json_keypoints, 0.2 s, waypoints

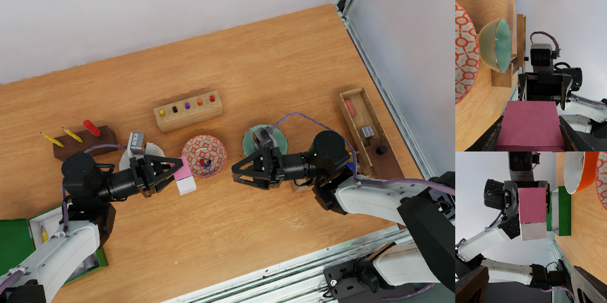R 287 -68 155, 18 98 -4, -4 -4 -100, 66. L 340 51 149, 6 -99 -11, 2 -11 99, 35. Camera 153 -3 759, 29 -9 -95, -29 -96 0
{"right": {"points": [264.9, -185.4, 160.2, 288.4, -65.9, 197.8, 284.9, -69.1, 111.9]}, "left": {"points": [332.7, 169.9, 161.4, 340.8, 47.9, 176.1, 339.5, 53.7, 121.1]}}

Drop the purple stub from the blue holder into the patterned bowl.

{"right": {"points": [238.2, -226.4, 182.8, 291.7, -111.6, 196.0, 271.3, -124.5, 113.8]}, "left": {"points": [314.6, 222.5, 177.9, 320.0, 101.9, 160.6, 318.4, 116.0, 118.6]}}
